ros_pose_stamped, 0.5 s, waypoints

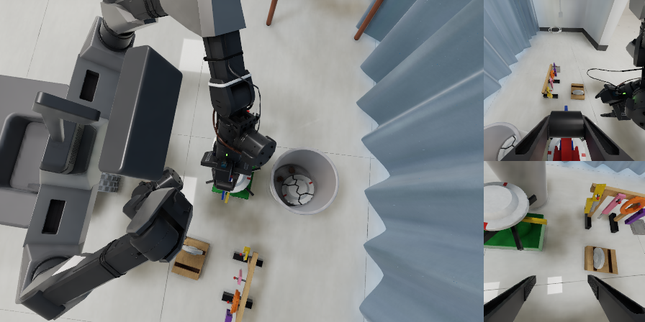R 162 -134 240, 30 -11 -95, -2 -99 11, 70. L 315 -51 441, -4 -64 -77, -100 7 0, 36. Camera 365 -89 1080, -2 16 -99, 99 15 0
right_pose: {position: {x: 0.1624, y: -0.1337, z: 0.2397}, orientation: {x: 0.987, y: -0.004, z: 0.154, w: 0.056}}
right_gripper: {position: 0.0696}
left_pose: {position: {x: 0.3149, y: -0.0513, z: 0.4407}, orientation: {x: 0.641, y: -0.687, z: 0.233, w: 0.250}}
left_gripper: {position: 0.0360}

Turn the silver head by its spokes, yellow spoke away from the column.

right_pose: {position: {x: 0.2132, y: -0.2525, z: 0.2309}, orientation: {x: 0.992, y: -0.016, z: 0.068, w: 0.103}}
right_gripper: {position: 0.0704}
left_pose: {position: {x: 0.3150, y: -0.0501, z: 0.4420}, orientation: {x: 0.641, y: -0.687, z: 0.234, w: 0.250}}
left_gripper: {position: 0.0000}
